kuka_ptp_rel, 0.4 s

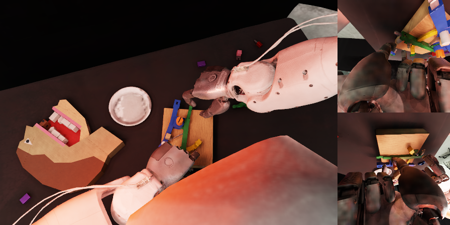R joints 119 -28 -66 102 -73 -25 -7, 424 -123 101, -4 14 -99, -95 -32 -1, 23, tips -51 -76 196, -48 -107 196, -28 -77 96, -8 -81 89, 9 -88 81. L joints 79 -46 -27 117 -124 -10 -19, 284 -36 79, 6 -35 -93, 73 -62 28, 23, tips -53 76 194, -50 108 194, -29 79 95, -10 81 92, 9 87 82. Camera 186 62 801, 34 -14 -93, -37 -93 0

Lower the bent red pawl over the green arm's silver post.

R: PTP_REL {A1 -6.81, A2 0.85, A3 0.63, A4 -12.02, A5 6.28, A6 0.84, A7 -7.66}
R: GRIP(26.0)
L: PTP_REL {A1 0.00, A2 0.01, A3 0.02, A4 0.00, A5 0.07, A6 0.00, A7 0.00}
L: GRIP(25.2)
